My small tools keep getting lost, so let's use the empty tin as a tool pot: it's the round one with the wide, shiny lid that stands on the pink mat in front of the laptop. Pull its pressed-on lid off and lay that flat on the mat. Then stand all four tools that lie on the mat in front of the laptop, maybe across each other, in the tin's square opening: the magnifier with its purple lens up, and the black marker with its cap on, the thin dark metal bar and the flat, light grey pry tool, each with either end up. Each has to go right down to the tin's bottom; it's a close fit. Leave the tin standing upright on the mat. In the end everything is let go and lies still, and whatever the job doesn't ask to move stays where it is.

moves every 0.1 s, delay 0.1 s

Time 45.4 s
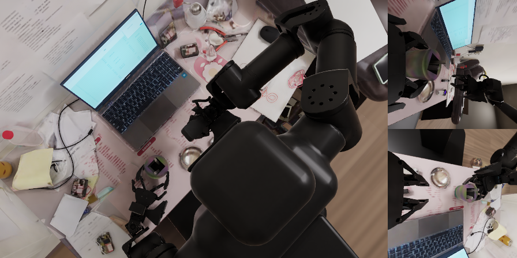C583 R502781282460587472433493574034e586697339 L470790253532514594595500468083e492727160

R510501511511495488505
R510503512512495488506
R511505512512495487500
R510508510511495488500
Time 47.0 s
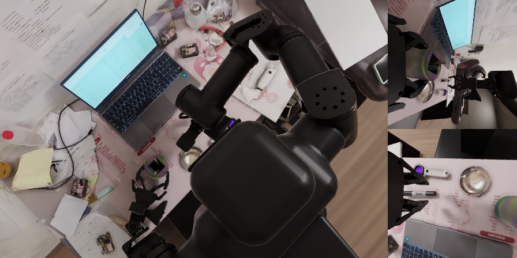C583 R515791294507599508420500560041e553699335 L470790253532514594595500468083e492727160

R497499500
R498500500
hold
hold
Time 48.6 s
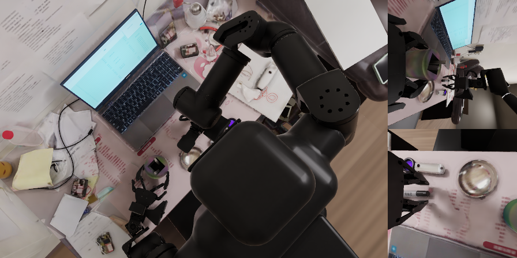C583 R514800294507599508419501559041e546696335 L470790253532514594595500468083e492727160

R500506501
R501503500500500500467
R502501500500500500467e496496500
R501501500500500500477e496496500
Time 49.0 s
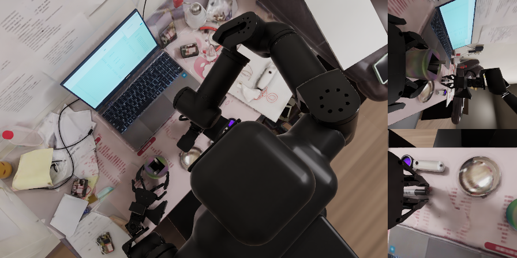C583 R514802294506599508419500559025e545696335 L470790253532514594595500468083e492727160

R500500502501500500492
R500500502501500500492
R500500500500500500492
hold
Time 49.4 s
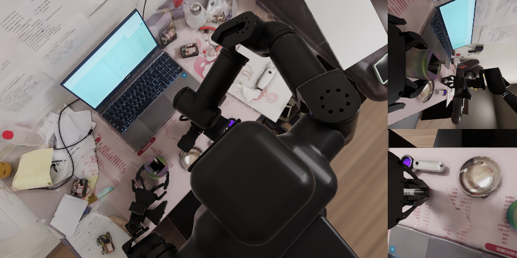C583 R514802294506599508419500559017e545695335 L470790253532514594595500468083e492727160

hold
hold
hold
hold
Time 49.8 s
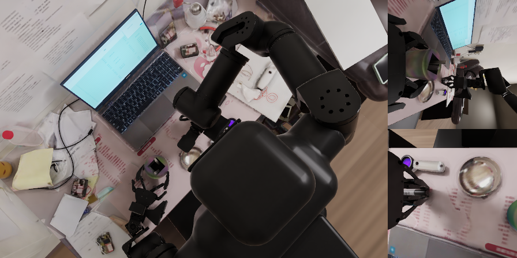C583 R515802294506599508419500559017e545695335 L470790253532514594595500468083e492727160

R500495499
R499490499
R494477495494502506490
R491467493490504513490
R488463491488505516490
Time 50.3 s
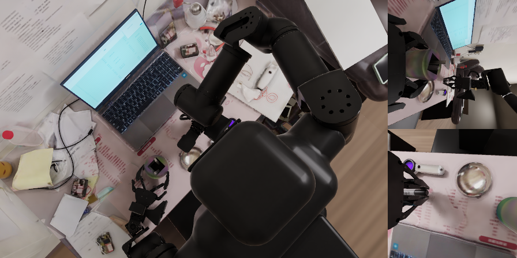C583 R513796293501600503420499560017e548692338 L470790253532514594595500468083e492727160

R486463487487505515490e536479520
R483464486487505515490
R481465485488506516490
R482467483488506515490
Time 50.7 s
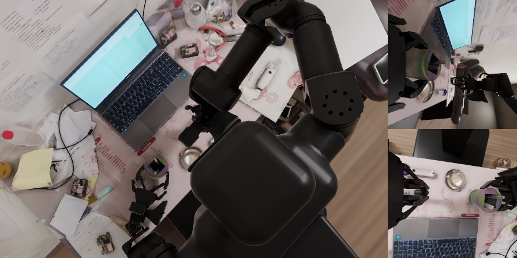C583 R507782287479597486426493567017e562685345 L470790253532514594595500468083e492727160

R481468482487505515490
R481469481487505515490
R482470481487505515490
R481471479487505515490
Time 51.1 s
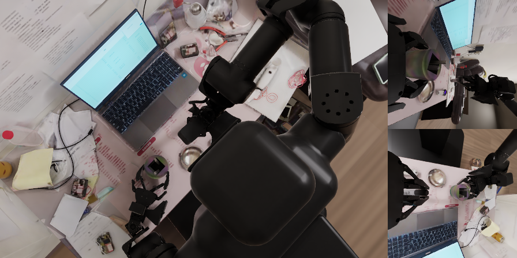C583 R498769279457586472433490573017e574683347 L470790253532514594595500468083e492727160

R481473479487505515490e524510495
R480473479487505515490e520513493
R480474478486506514490
R479475478487506515490
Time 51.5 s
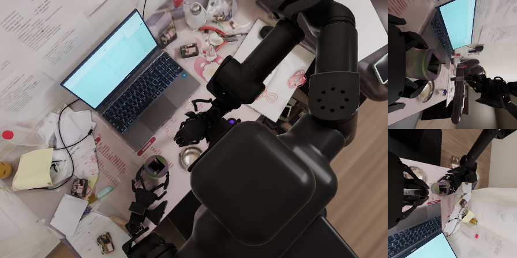C583 R489757271437567461440490580017e582686345 L470790253532514594595500468083e492727160

R478477479487505515490
R478479477487505514490
R477479477487505514490
R478482478488504513490
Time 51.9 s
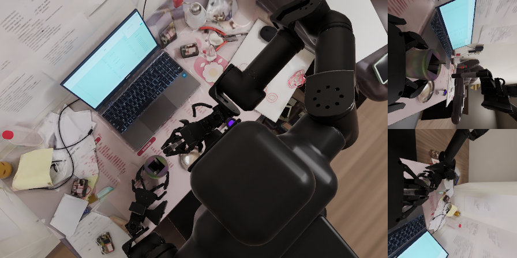C583 R480748264423547457448492585017e583692343 L470790253532514594595500468083e492727160

R480488482490504511490e495527484
R483491485491503509490e496525484
R491496491494502505490
R492500493496501504490
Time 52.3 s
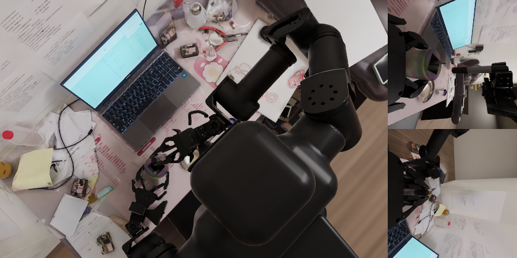C583 R472741256414526456453497588017e580702337 L470790253532514594595500468083e492727160

R490500493497502504490
R490500493497502504490
R492500494497501503490
R493501496497501503490
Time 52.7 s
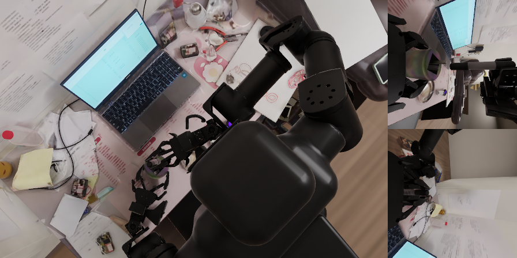C583 R468741253412519456455499590017e577706334 L470790253532514594595500468083e492727160

R493500496498501503490
R494500496498501502490
R493499496498501502490
R494500497498501502490
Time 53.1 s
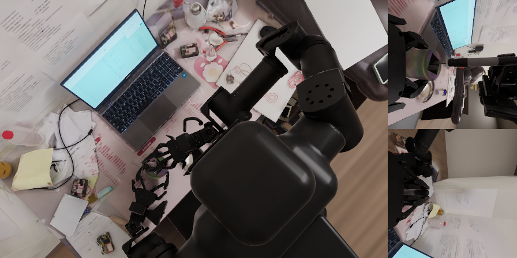C583 R465741251411514457457500590017e576709331 L470790253532514594595500468083e492727160

R497500498
hold
hold
hold
